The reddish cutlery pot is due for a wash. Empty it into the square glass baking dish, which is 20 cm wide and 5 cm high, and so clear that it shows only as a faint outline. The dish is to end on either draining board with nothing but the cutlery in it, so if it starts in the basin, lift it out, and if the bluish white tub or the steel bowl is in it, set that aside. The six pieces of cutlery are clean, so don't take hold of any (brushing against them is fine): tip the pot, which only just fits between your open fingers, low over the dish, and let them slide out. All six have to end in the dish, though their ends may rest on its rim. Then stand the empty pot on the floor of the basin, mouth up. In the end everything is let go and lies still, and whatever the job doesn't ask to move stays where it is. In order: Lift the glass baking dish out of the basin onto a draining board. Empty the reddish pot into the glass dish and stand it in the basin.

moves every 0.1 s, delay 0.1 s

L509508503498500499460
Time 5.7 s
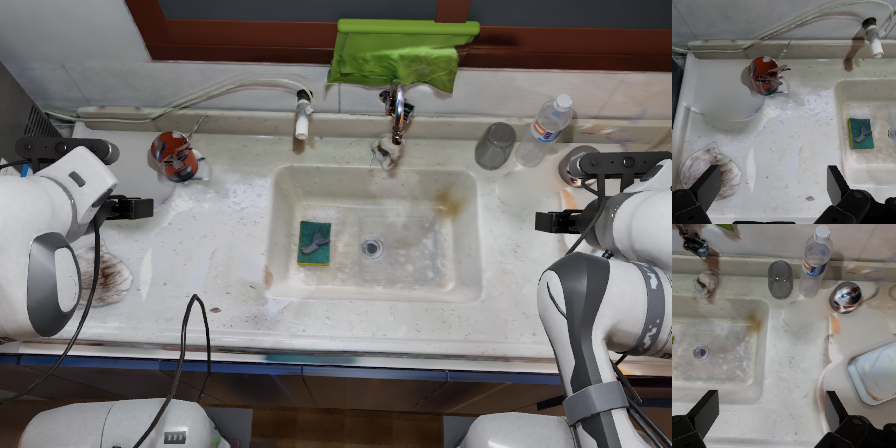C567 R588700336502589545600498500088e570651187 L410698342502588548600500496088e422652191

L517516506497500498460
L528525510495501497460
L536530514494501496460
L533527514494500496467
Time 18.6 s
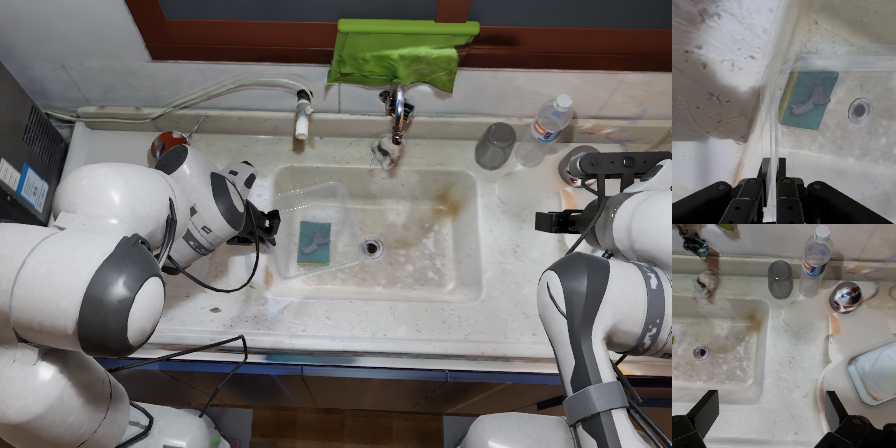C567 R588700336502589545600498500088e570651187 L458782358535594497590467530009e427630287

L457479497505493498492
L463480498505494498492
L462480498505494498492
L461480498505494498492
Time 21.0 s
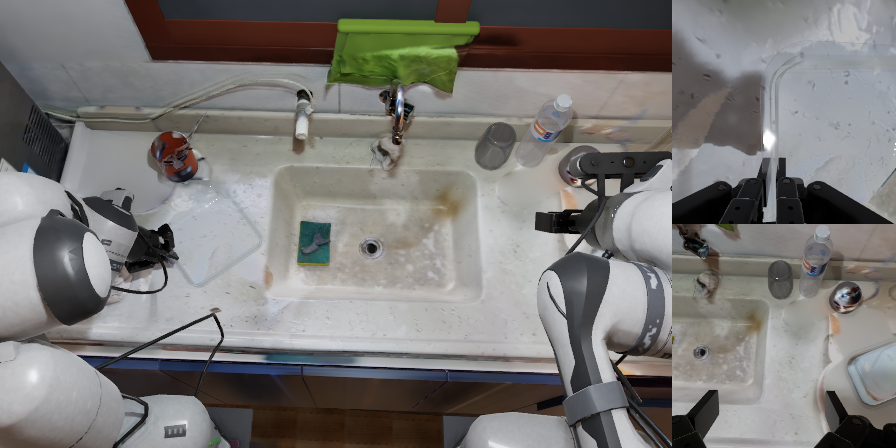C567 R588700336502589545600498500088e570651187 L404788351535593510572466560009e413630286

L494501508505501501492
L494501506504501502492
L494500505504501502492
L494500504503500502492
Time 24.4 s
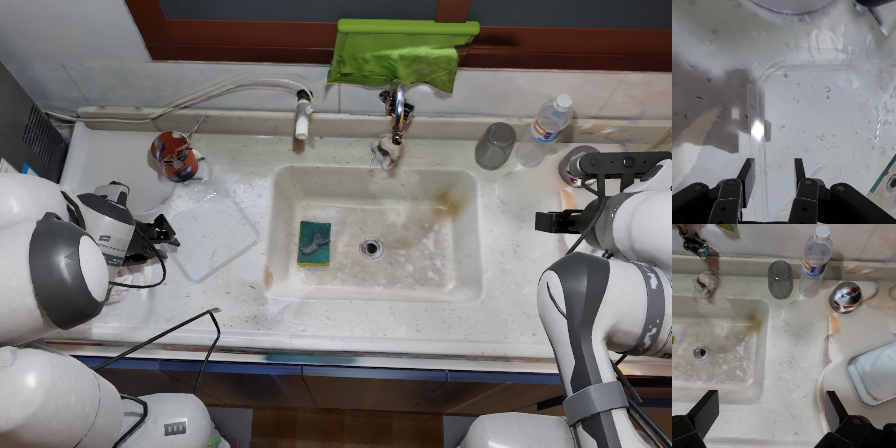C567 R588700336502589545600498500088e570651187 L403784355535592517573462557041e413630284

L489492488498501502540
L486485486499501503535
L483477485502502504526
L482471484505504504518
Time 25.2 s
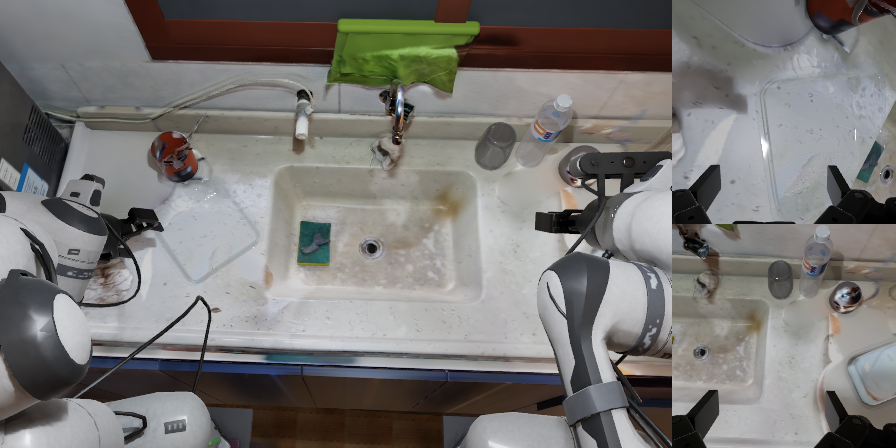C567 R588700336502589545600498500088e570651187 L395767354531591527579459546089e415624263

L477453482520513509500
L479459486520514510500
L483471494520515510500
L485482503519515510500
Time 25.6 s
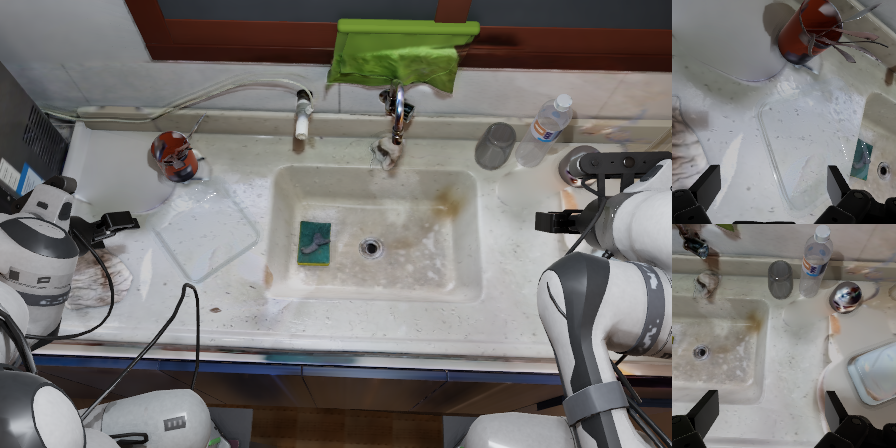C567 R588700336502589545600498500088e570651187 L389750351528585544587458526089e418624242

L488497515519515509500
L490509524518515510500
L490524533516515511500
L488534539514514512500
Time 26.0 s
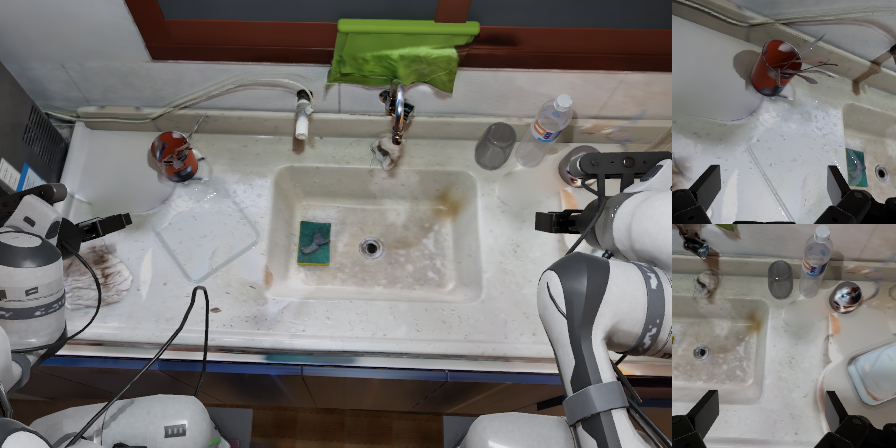C567 R588700336502589545600498500088e570651187 L389743355532574560592460500089e414626235

L484536533507510512500
L480542535506510513500
L481543538507512513500
L480540532505510511500
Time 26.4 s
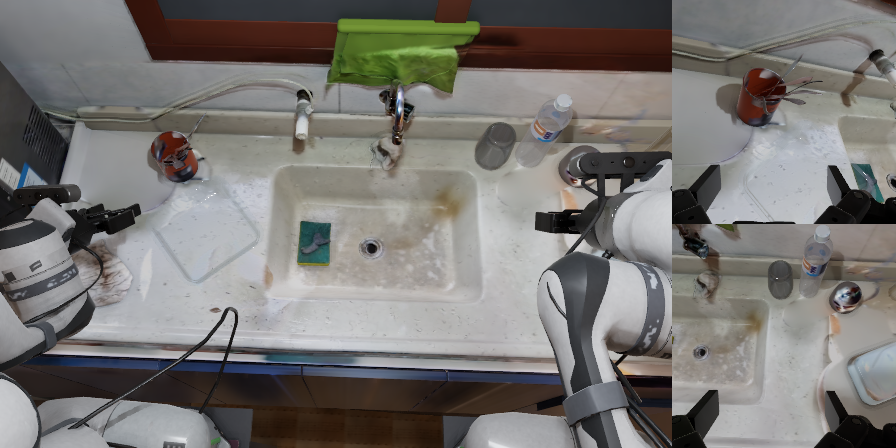C567 R588700336502589545600498500088e570651187 L390747365535564569593468482089e408625247

L480545534506510512500
L481548537507511512500
L483545530505510511500
L483551532505511511500
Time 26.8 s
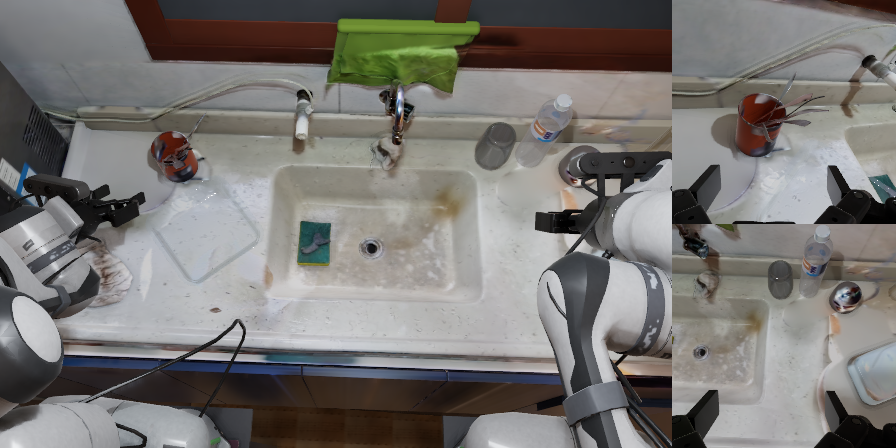C567 R588700336502589545600498500088e570651187 L390750376539555574592478468089e409625264

L485553534506512511500
L485550527504510510500
L485555526504510509500
L487555525504510507500
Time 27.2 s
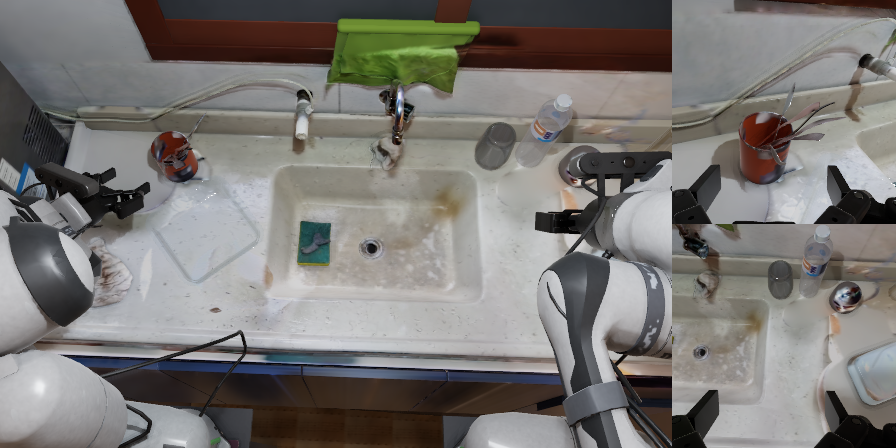C567 R588700336502589545600498500088e570651187 L389755386544547577589489456089e411629282

L489553522503509506500
L490554518501508505500
L492553515500507504500
L493550511499507503500
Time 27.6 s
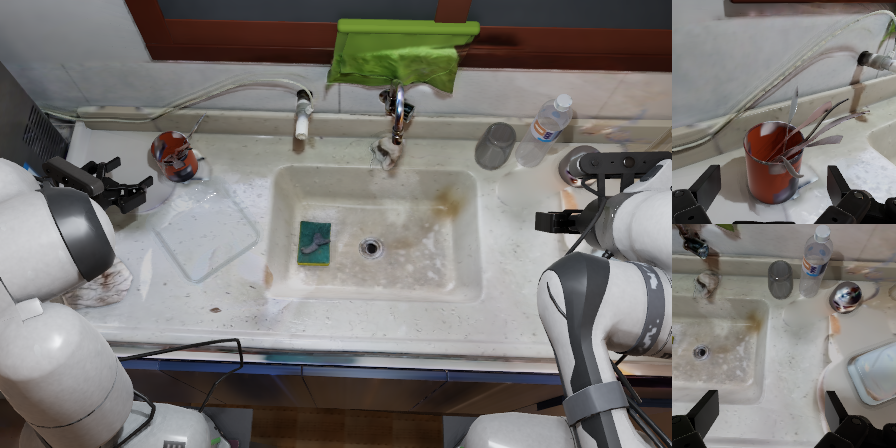C567 R588700336502589545600498500088e570651187 L389759394549540578585497448089e411636295

L493547508498506503500
L494545505497504502500
L494543503496504502500
L496543501496503501500
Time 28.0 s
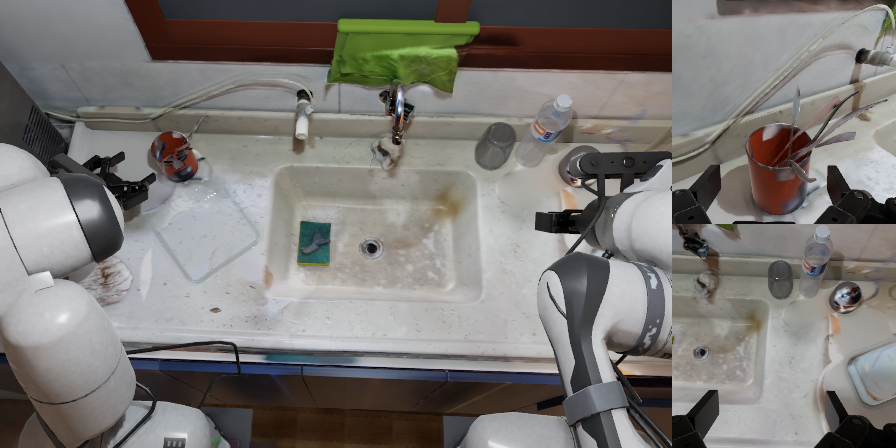C567 R588700336502589545600498500088e570651187 L389763398552536577583501444089e410641303

L496543501496503501500
L496543500496503501500
L495542498495503501500
L495540496494502501500
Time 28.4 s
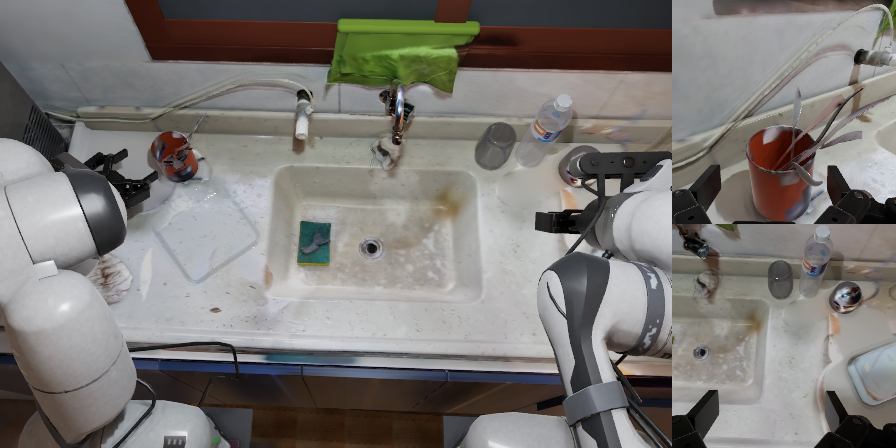C567 R588700336502589545600498500088e570651187 L389764400555534577581502441089e409644306

L495538494493501501500
L495537493493501502500
L496536492493501501500
L496536492493501501500
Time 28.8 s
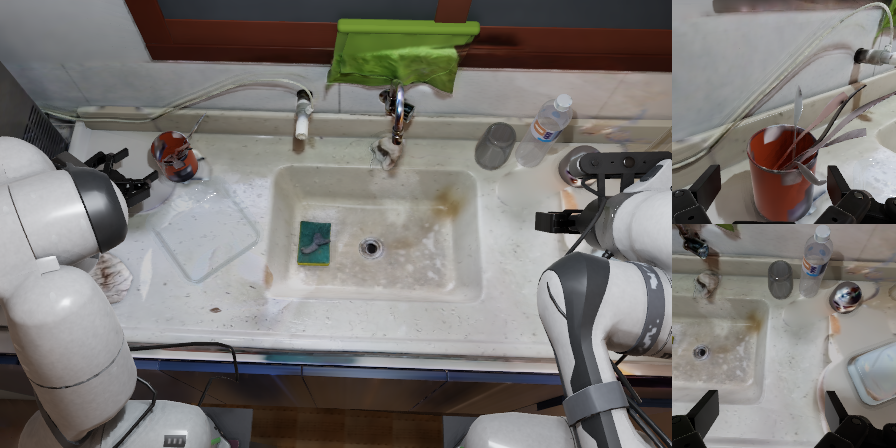C567 R588700336502589545600498500088e570651187 L389765401555533576581502441089e408645308

L496534492493501501500
L497528493494501501500
L498519495495501501500
L499510497497501501500
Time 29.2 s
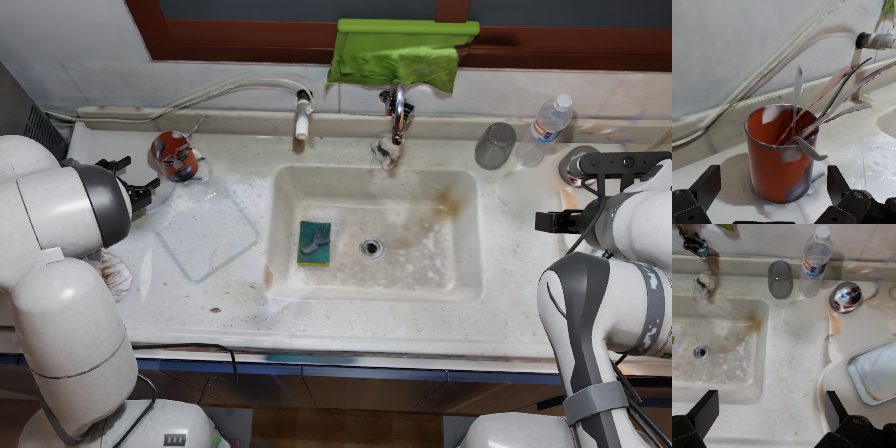C567 R588700336502589545600498500088e570651187 L388773400555537575580500441089e408648311

L500502498
L500498499
L500496499
L500496499
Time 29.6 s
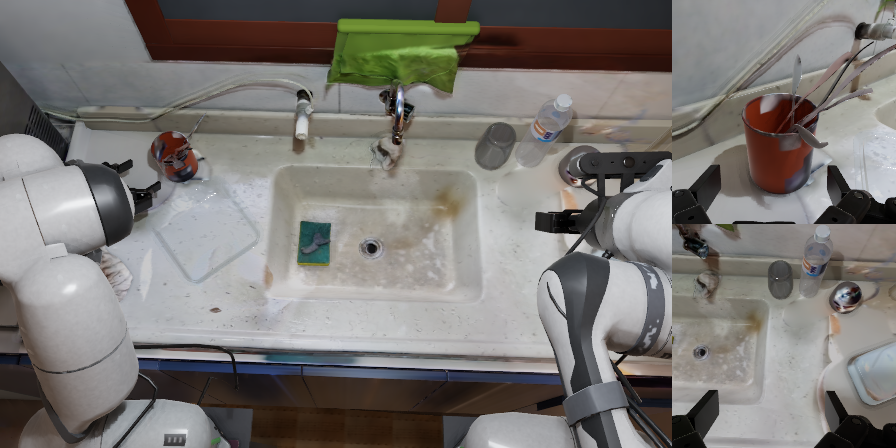C567 R588700336502589545600498500088e570651187 L388775400556539573580500440089e408650313

L501496498
L501496498
L501496499
L501496498
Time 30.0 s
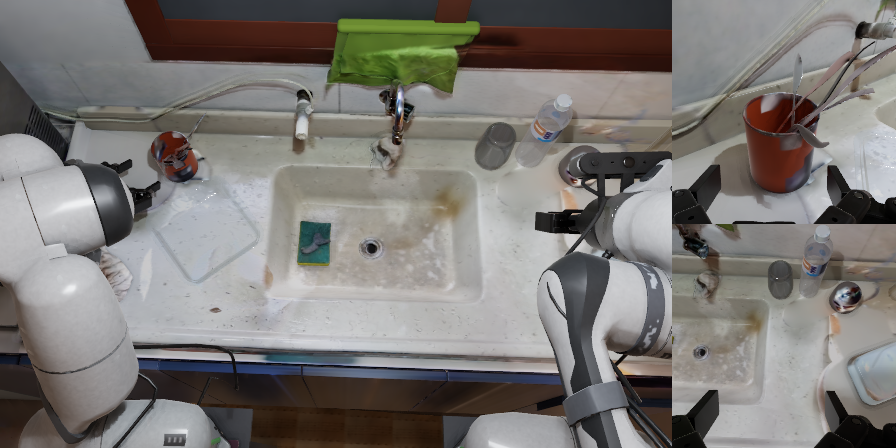C567 R588700336502589545600498500088e570651187 L388775400556539573580500440089e408650312

L501497498
L502499497
L501500497
L501500498
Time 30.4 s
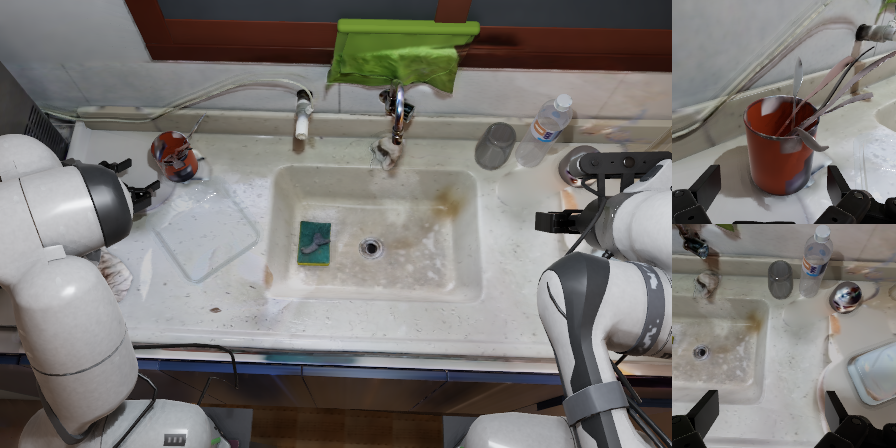C567 R588700336502589545600498500088e570651187 L388774399556539573580499440089e408649312

hold
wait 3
L504505506500502500500
L507508512500505500500
L512514521500508500500
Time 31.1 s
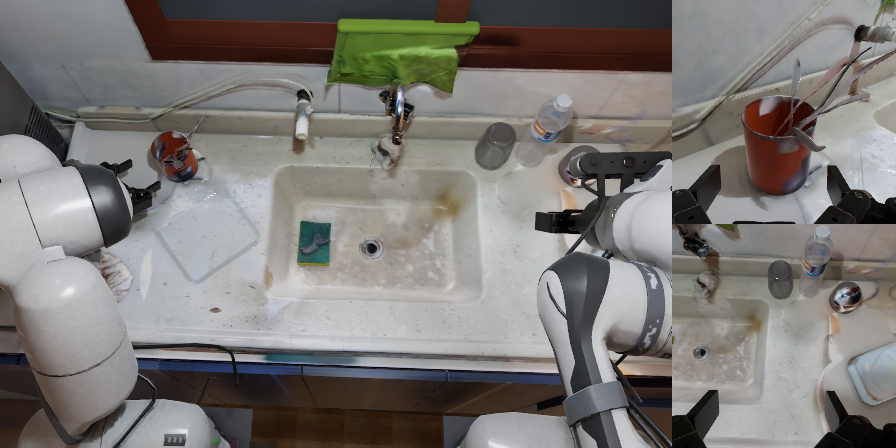C567 R588700336502589545600498500088e570651187 L389774399556539573580499440089e408649312

L515520528500510501500
L517525531500509500500
L517528530499508500500
L512525523499506499500
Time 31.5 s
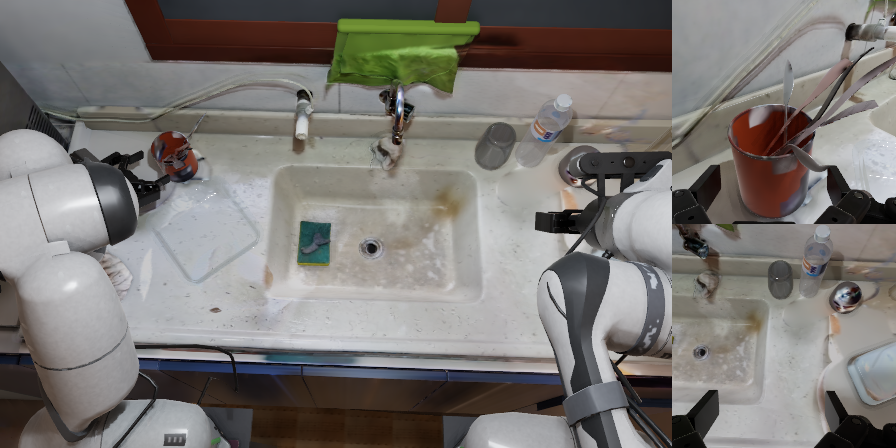C567 R588700336502589545600498500088e570651187 L394776405561538569575501434089e408652314

L510522520499504499500
L508519518499503499500e507524519
L507516517e508522517
L508515516499502499500
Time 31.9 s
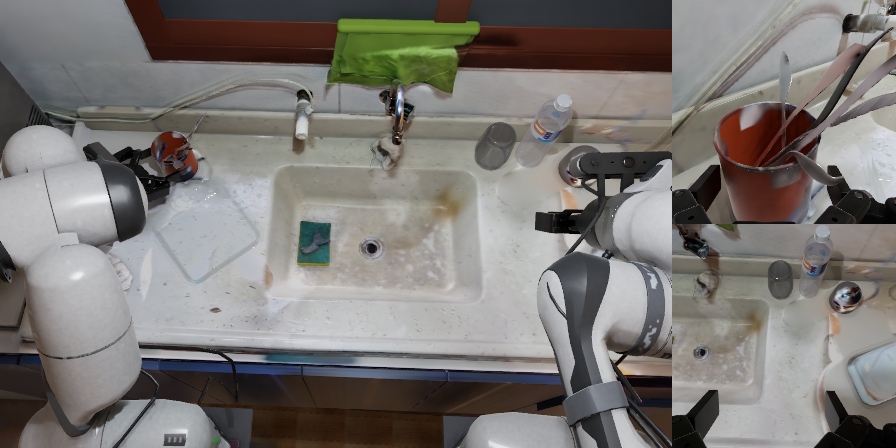C567 R588700336502589545600498500088e570651187 L398780410564539566572500430089e409656318

L507513515
L506513514
L506513513500501499500
L507513513
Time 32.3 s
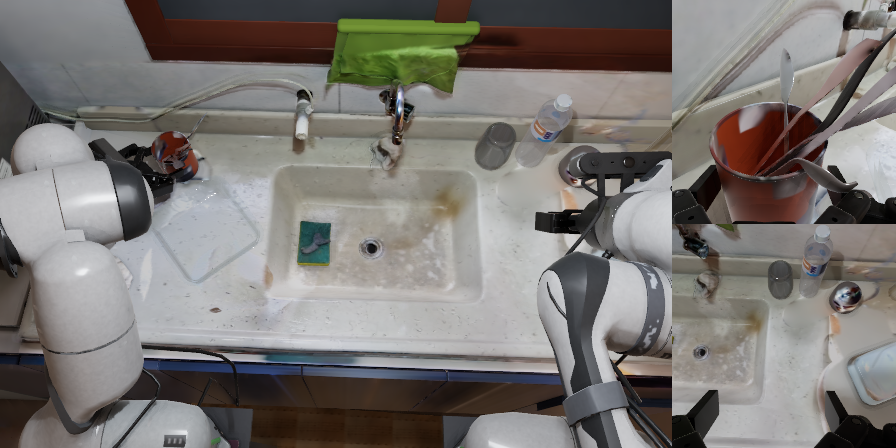C567 R588700336502589545600498500088e570651187 L399781412565539565571500429089e410658320

L508513514500501499500
L507512512
L505511511
L504511509
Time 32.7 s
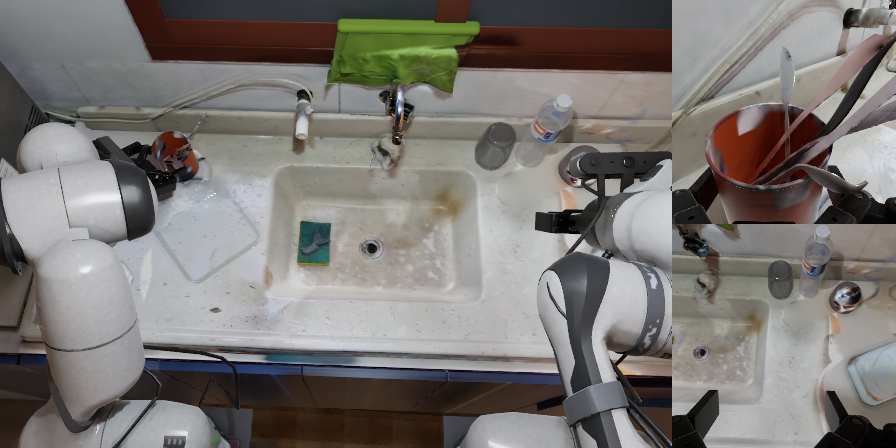C567 R588700336502589545600498500088e570651187 L401782414565539564570500429089e411659321

L503510508
L502509507
L502509507
L502508506
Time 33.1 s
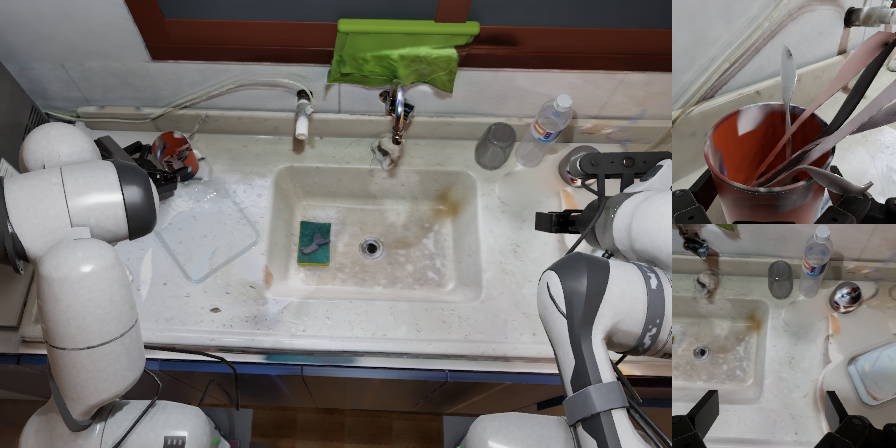C567 R588700336502589545600498500088e570651187 L401783414565539565570500429089e411660321

L501506504
L500502502
hold
L498497500
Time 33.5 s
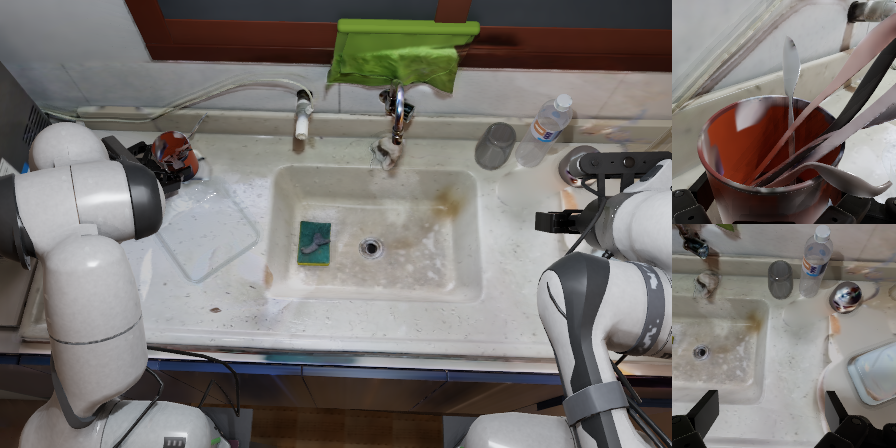C567 R588700336502589545600498500088e570651187 L402785416566539564570499429089e412663323

L498497499
L499497499
L499497499
L499498499
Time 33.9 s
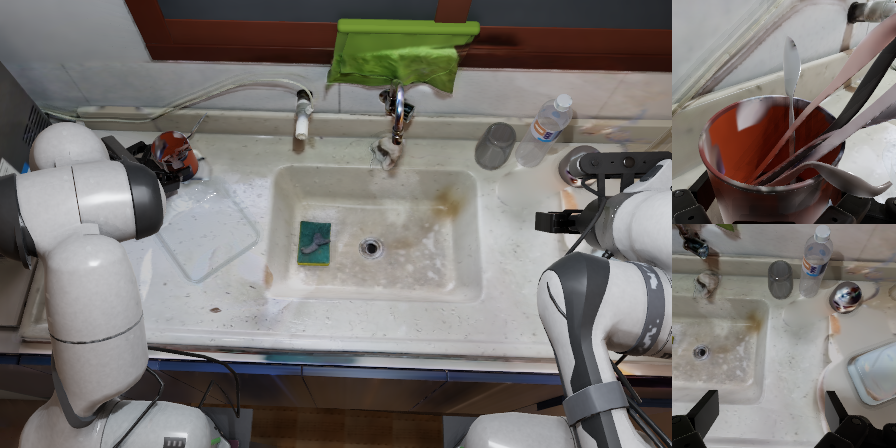C567 R588700336502589545600498500088e570651187 L402785416566539564570500429089e412663323

L500498499
L500498499
L500498499
L501498499
L501498499500500500460
L500498499500500500460
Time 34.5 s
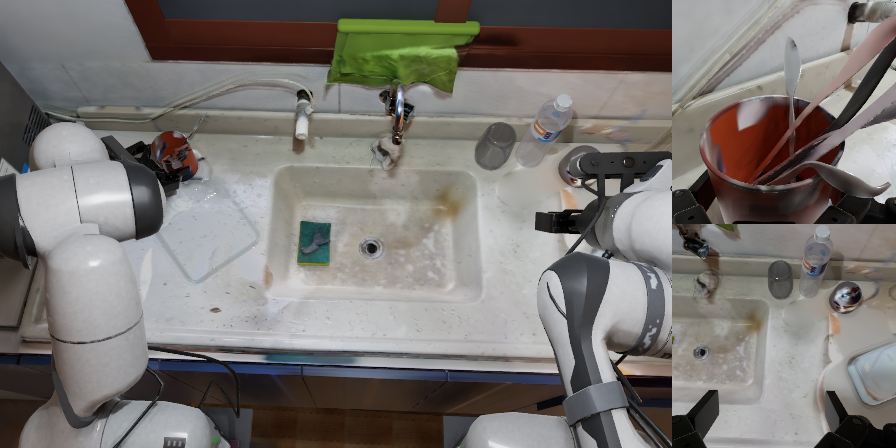C567 R588700336502589545600498500088e570651187 L401785416566539564570500429087e412663323

L500498499500500500460
L500498499500500500460
L500498499500500500460
L500498499
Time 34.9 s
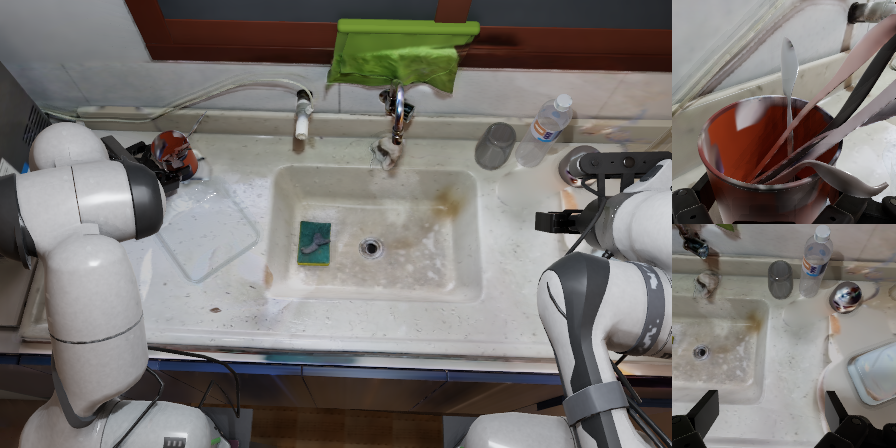C567 R588700336502589545600498500088e570651187 L401785416566539564570499429086e412663323

L500498499
L500498499
L500498499
L500491497
L499483496
L497471490499501502490
L496459486499502504490
L493449477498503507490
L491444470498503509490
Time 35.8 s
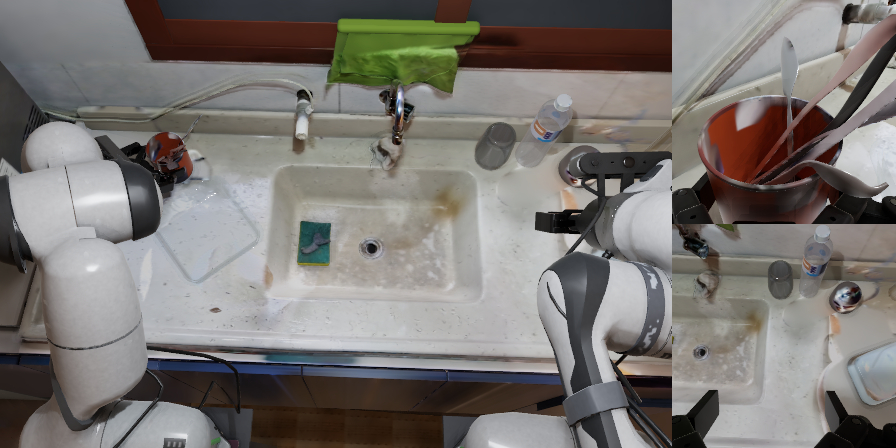C567 R588700336502589545600498500088e570651187 L399781412566542562569500427086e412658320

L489450463498503511490
L489457460498503512490
L492467465498502510490
L492477464498503510490
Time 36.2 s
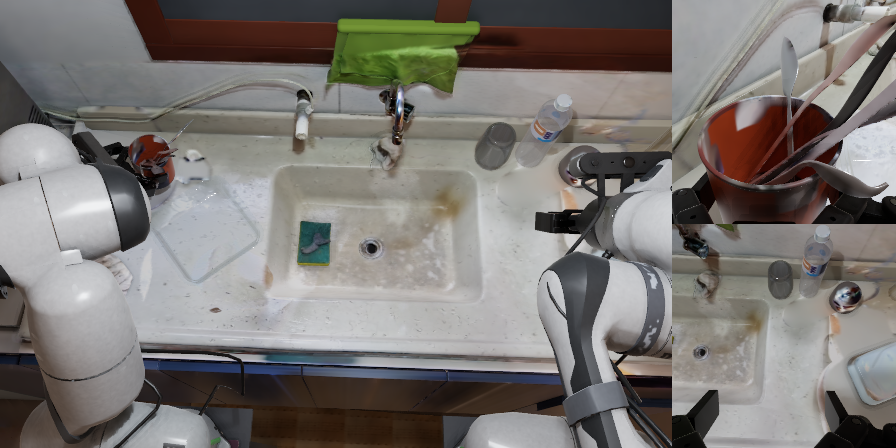C567 R588700336502589545600498500088e570651187 L394770401562553558566505425086e414646310

L490484463498503512490
L491488468498503511490
L489491468499503512490
L489493468500504513490
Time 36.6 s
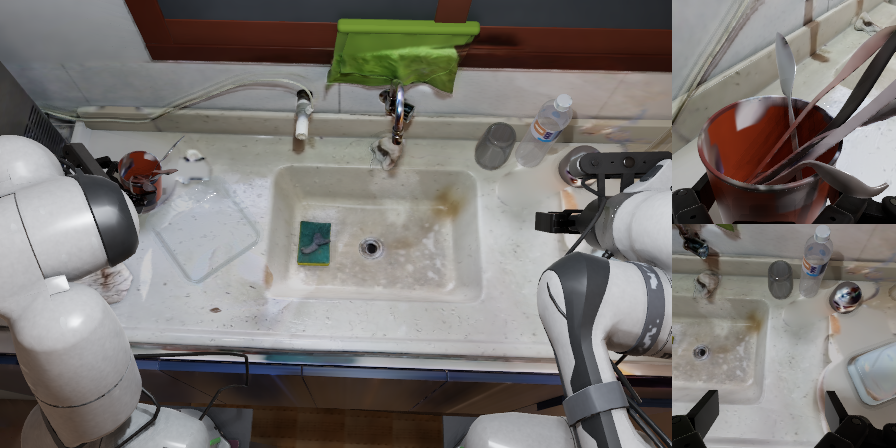C567 R588700336502589545600498500088e570651187 L390769389557563553564507423086e415639301

L489494471500504512490
L490493475501504511490
L491491481502504510490
L491491486502504509490
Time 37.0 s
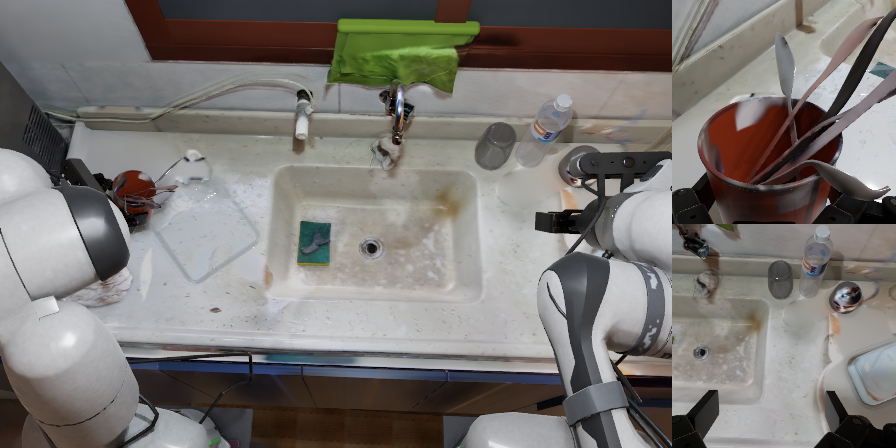C567 R588700336502589545600498500088e570651187 L386771378551571549561510422086e415635295

L492490490503504508490
L494489496503503506490e494491481
L494489498503503506490
L494489500503503505490
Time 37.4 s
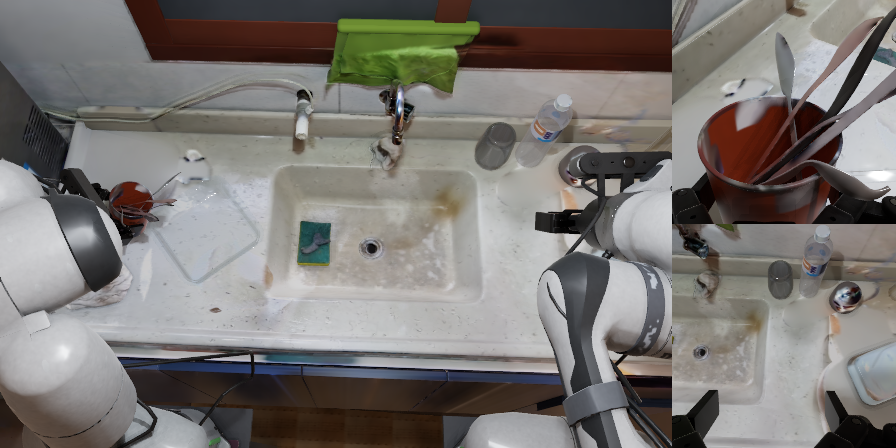C567 R588700336502589545600498500088e570651187 L385772372548574547559512420086e414633291

L493489501504503505490
L492489501504502505490
L492489500504502505490
L493489502503502505490
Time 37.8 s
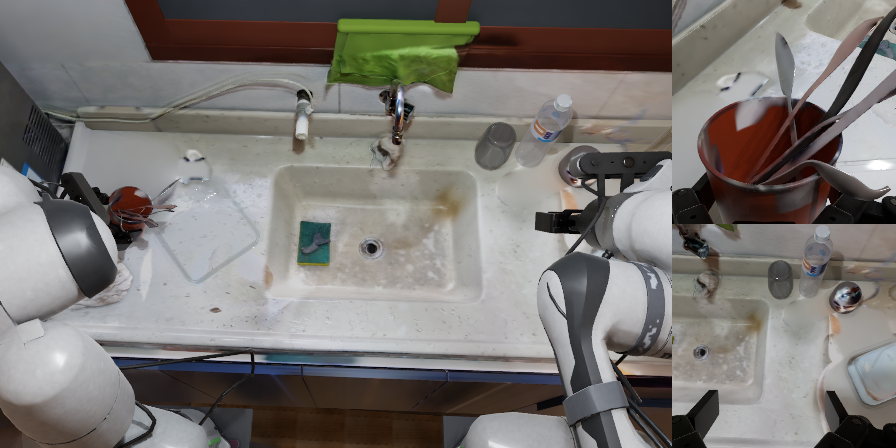C567 R588700336502589545600498500088e570651187 L384772370546576546558513420086e414631289

L494488505504502504490
L494487507504502503490
L495488509504502503490
L495488509504503503490
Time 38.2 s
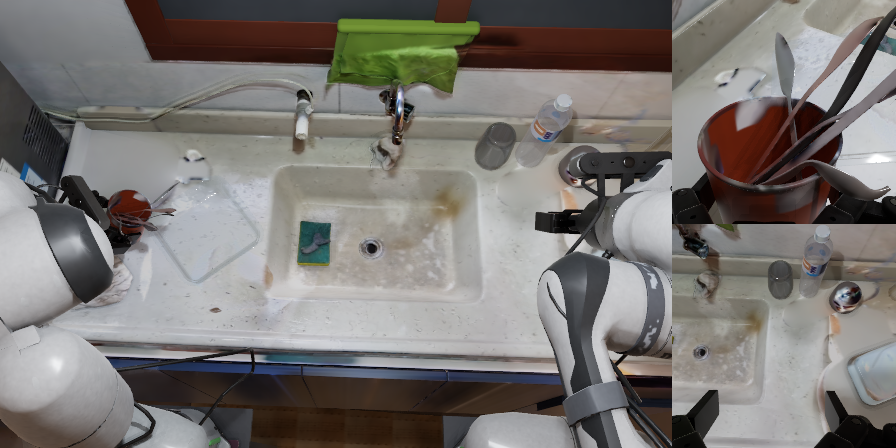C567 R588700336502589545600498500088e570651187 L384772368545577545558513420086e413631287

L495488510504502503490
L495489509504502502490
L496492508503501501490
L497496505
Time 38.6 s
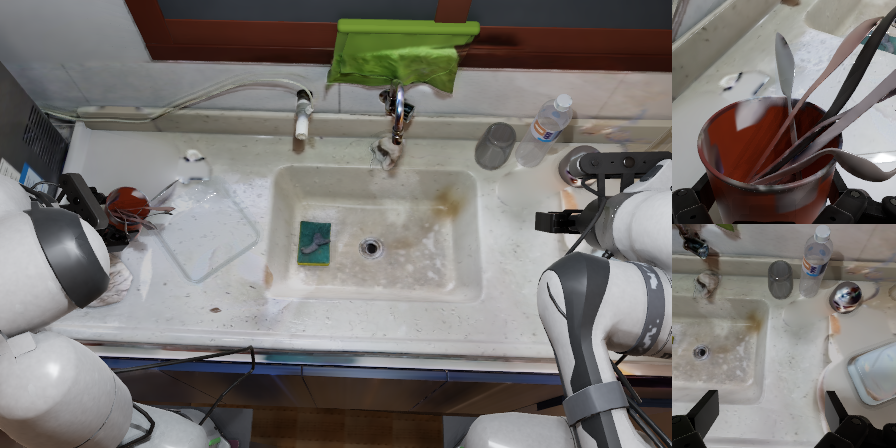C567 R588700336502589545600498500088e570651187 L383770369544577547557517419086e413630285

L498499503
L499502501
L499502501
L499503500
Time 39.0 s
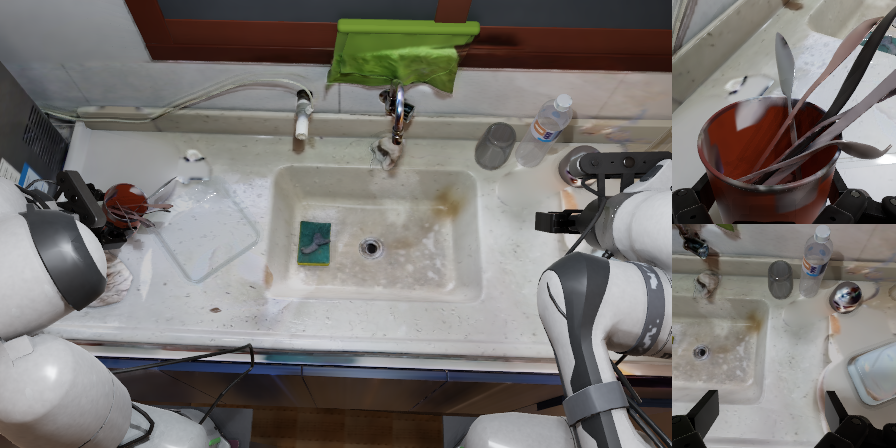C567 R588700336502589545600498500088e570651187 L383769370544576548556518419086e413630285

L499503500
L499503500
L500503500
L500503500
L500502500
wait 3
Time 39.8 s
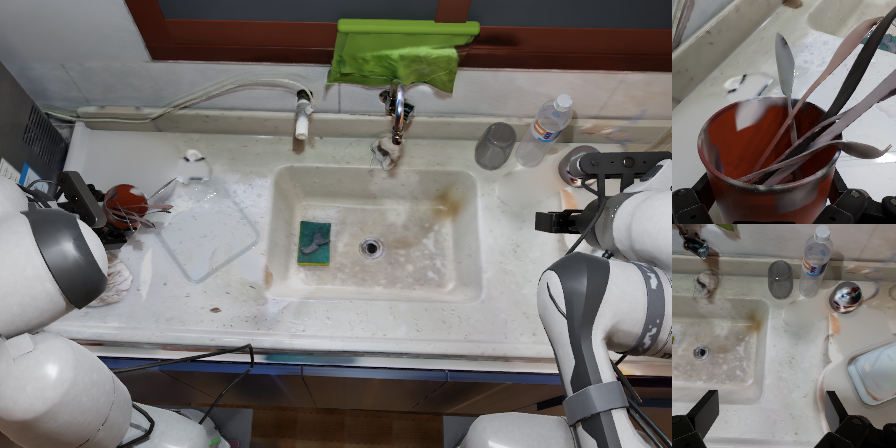C567 R588700336502589545600498500088e570651187 L382769370544577547556518419086e413630285

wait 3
L500502502499503503490
L500504503498505507490
L498507505496509513490
L497511507495512518490
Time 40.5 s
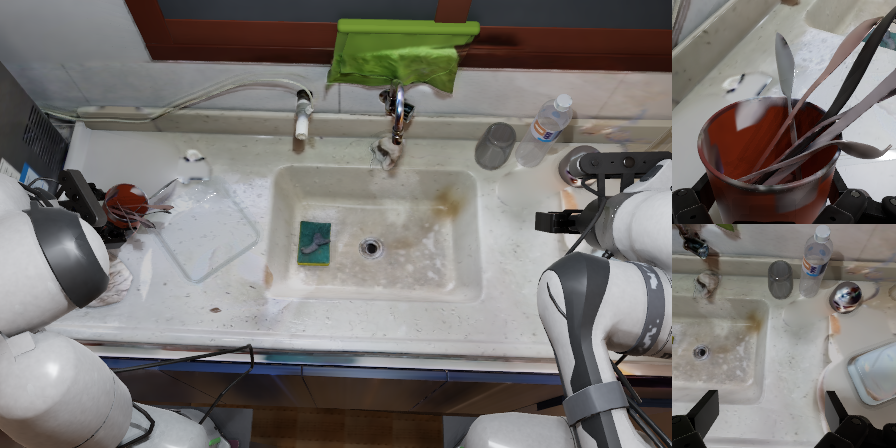C567 R588700336502589545600498500088e570651187 L382770371543578545553519417086e413630286

L497512508494514522490
L497512509494515523490
L497509508495515524490
L497507508495514525490
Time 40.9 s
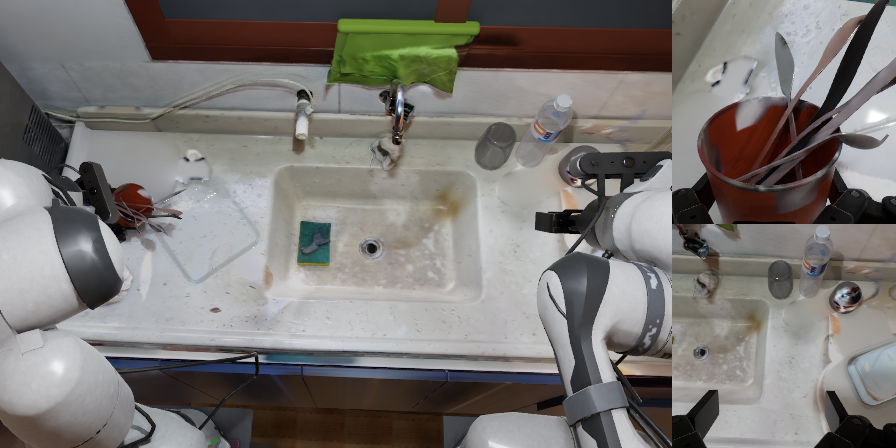C567 R588700336502589545600498500088e570651187 L382772373532588535535523409086e416631288

L498503507496513526490
L500501506496511526490
L504498502497508527490
L507497498497505528490e515495488
